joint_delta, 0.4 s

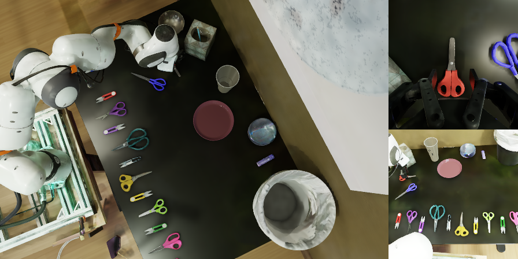R joints 39 54 -20 -91 25 141 84, 634 252 31, 1 1 -100, -98 -21 -1, 61. Camera 559 -240 1414, 4 12 -99, 93 -37 -1

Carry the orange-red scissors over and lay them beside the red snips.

R498528503525504499520499
